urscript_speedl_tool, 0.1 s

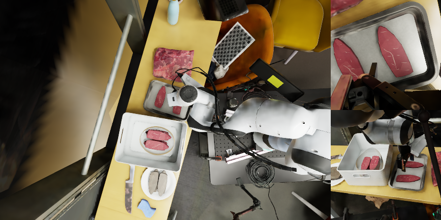R 97 1036 91, 3 100 1, 81 -2 -59, 89. Camera 1175, 0 100 3, 100 0 0

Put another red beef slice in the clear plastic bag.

speedl(in_tool([-0.034, 0.002, 0.184, -0.01, -0.01, -0.53]), a=5)
rq_move(0)
